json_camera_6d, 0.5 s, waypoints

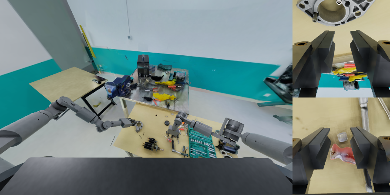R 257 418 885, 3 68 74, 92 28 -29, 26. L -127 270 916, 49 19 85, -70 -50 51, 20. Base. Camera 959, -1 -71 -71
{"right": {"position": [0.257, 0.418, 0.885], "rotation": [0.399, -0.683, 0.612, 0.917, 0.275, -0.290], "gripper": 0.026}, "left": {"position": [-0.127, 0.270, 0.916], "rotation": [-0.520, 0.847, 0.113, -0.701, -0.498, 0.510], "gripper": 0.020}, "base": [0.000, 0.000, 0.000]}

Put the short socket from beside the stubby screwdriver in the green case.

{"right": {"position": [0.255, 0.430, 0.900], "rotation": [0.398, -0.684, 0.611, 0.917, 0.276, -0.288], "gripper": 0.028}, "left": {"position": [-0.127, 0.270, 0.916], "rotation": [-0.520, 0.847, 0.113, -0.700, -0.498, 0.511], "gripper": 0.022}, "base": [0.000, 0.000, 0.000]}
